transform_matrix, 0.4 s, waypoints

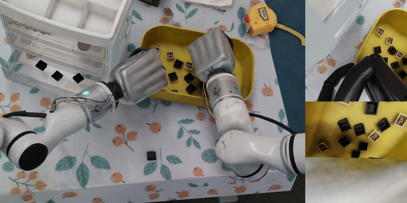R 453 -252 36, 14 -26 -96, 93 36 4, 29, tips -11 97 114, -27 123 138, -27 80 81, -39 88 64, -56 85 55. L 426 -87 48, 38 -7 -92, 29 -94 19, 2, tips 2 100 106, 23 107 136, 24 80 83, 37 88 66, 53 88 56. Camera 2 9 866, 41 -13 -90, -7 -99 11
right matrix: -0.336 0.931 0.143 0.453 0.895 0.363 -0.260 -0.252 -0.293 0.040 -0.955 0.036; gripper: 0.029; thumb: -0.011 0.097 0.114; index: -0.027 0.123 0.138; middle: -0.027 0.080 0.081; ring: -0.039 0.088 0.064; little: -0.056 0.085 0.055
left matrix: 0.879 0.288 0.380 0.426 0.338 -0.938 -0.072 -0.087 0.336 0.191 -0.922 0.048; gripper: 0.002; thumb: 0.002 0.100 0.106; index: 0.023 0.107 0.136; middle: 0.024 0.080 0.083; ring: 0.037 0.088 0.066; little: 0.053 0.088 0.056

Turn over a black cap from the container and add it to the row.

right matrix: -0.166 0.985 0.051 0.453 0.930 0.174 -0.323 -0.253 -0.327 -0.006 -0.945 0.010; gripper: 0.037; index: -0.027 0.122 0.138
left matrix: 0.879 0.287 0.381 0.426 0.338 -0.938 -0.072 -0.087 0.337 0.192 -0.922 0.048; gripper: 0.000
